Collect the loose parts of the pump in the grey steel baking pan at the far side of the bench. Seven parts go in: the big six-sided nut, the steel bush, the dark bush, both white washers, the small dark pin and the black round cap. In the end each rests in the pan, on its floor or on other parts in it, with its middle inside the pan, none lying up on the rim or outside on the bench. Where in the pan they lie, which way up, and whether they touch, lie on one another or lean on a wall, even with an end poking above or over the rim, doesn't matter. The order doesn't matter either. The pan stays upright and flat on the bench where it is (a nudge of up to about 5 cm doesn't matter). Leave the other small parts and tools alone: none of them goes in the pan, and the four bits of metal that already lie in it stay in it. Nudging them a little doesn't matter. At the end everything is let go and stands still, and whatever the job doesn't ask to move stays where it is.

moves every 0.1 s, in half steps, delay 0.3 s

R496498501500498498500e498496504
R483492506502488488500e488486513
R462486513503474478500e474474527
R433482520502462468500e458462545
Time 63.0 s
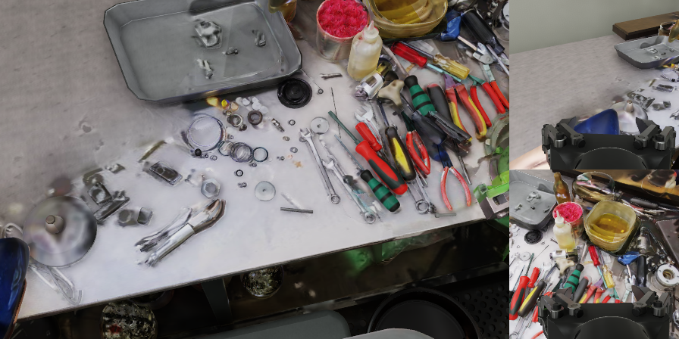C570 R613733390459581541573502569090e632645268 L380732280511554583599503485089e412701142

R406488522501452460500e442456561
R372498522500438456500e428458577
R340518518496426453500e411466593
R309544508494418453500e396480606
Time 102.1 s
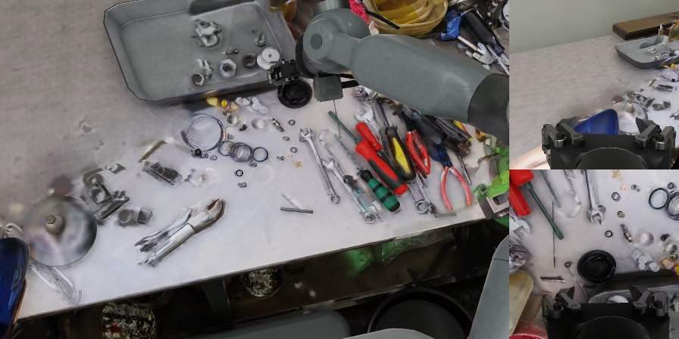C570 R519781396490594531404499471083e587663318 L380732280511554583599503485089e412701142

R502514496
hold
hold
hold
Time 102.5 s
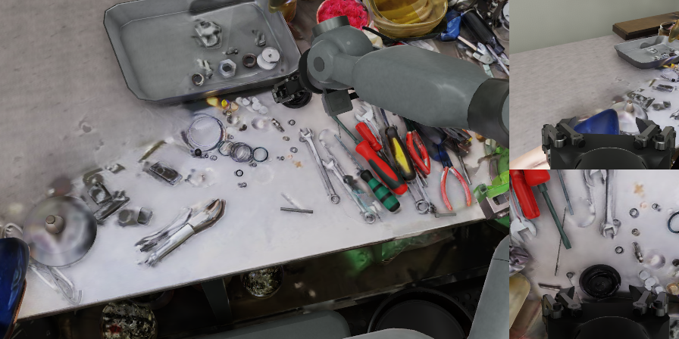C570 R520786394489594531407501463083e587662318 L380732280511554583599503485089e412701142

hold
R499508506
R499518510
R499530510
R499538506
R499534504e473506509
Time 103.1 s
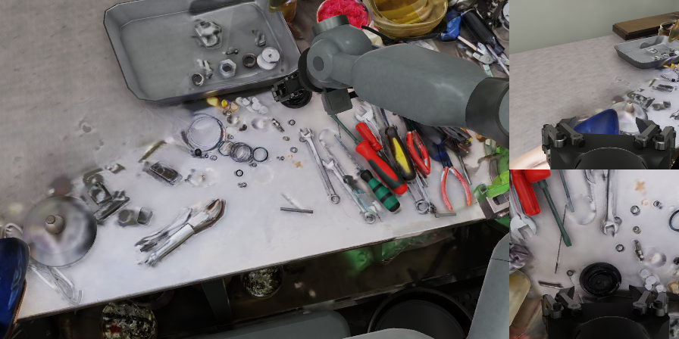C570 R520786395489594532407502463083e586662319 L380732280511554583599503485089e412701142

R500528502e473500509
R500516502
R498508504
R500508498
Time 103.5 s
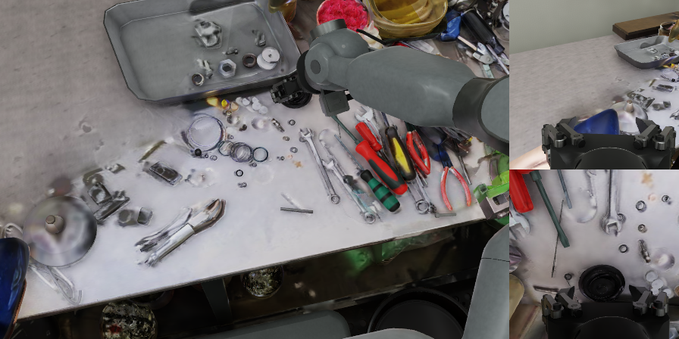C570 R519792397489594531407501463083e583665320 L380732280511554583599503485089e412701142

R501508496
R501506496
R501506496
R500504498
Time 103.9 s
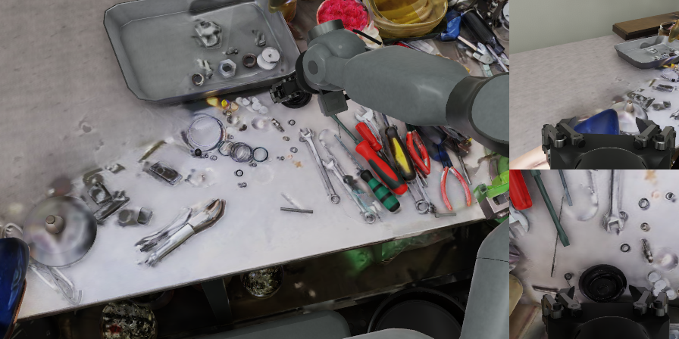C570 R519793398489594532407502463083e581665321 L380732280511554583599503485089e412701142

R500504498
R500504498
hold
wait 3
R500500500500500500460
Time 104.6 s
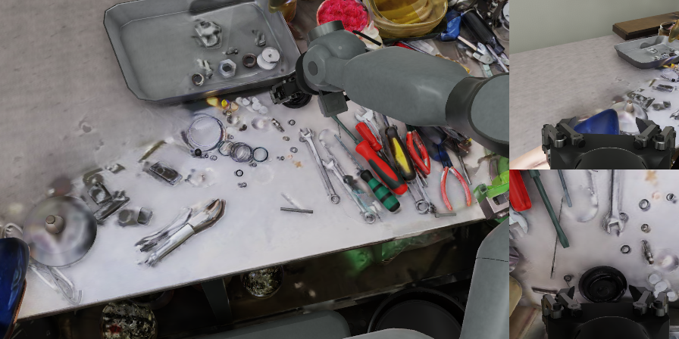C570 R519794398489594531407502463083e581665321 L380732280511554583599503485089e412701142

R500500500500500500460
R500500500500500500460
R500500498500500500460
R500498498500500500460
R500494498500500500460e488482500
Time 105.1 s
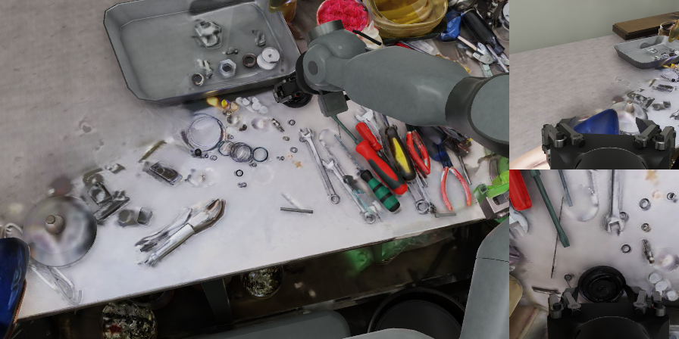C570 R519794398489594532407502463071e581665321 L380732280511554583599503485089e412701142

R500494500e488484500
R502496502
R500496502
R500496502
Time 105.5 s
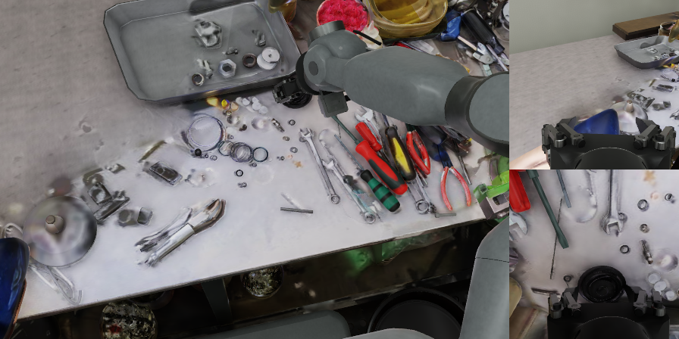C570 R519794397489594531407501463071e580664321 L380732280511554583599503485089e412701142

R499496504
R501496504
R499496504
R500498502
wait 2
R505488495
